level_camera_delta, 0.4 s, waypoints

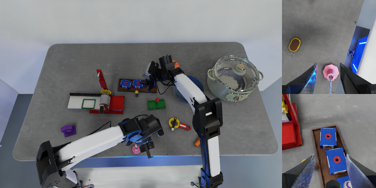R 10 795 515, -73 63 25, 31 -1 95, 44. L 26 775 181, 23 97 11, 31 3 -95, 33. Camera 914, 0 88 47, 100 0 0

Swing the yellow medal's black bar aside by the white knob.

R553486472500499500498 L539517520507477489501
